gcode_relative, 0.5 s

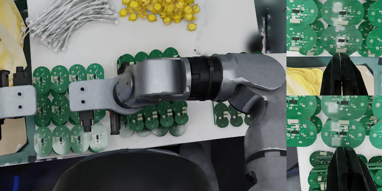R 185 59 60, -3 38 -92, 100 2 -2, 0. L 184 203 66, 2 -40 -91, -100 -4 0, 0. Camera 100 -2 726, 15 -1 -99, -6 -100 0

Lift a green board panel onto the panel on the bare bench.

T1 G91 G1 X-0.9 Y8.6 Z-22.4 A0.1 B0.0 C-0.2 S0.0
T2 G91 G1 X-1.2 Y9.6 Z-23.0 A0.1 B-0.1 C0.3 S0.0
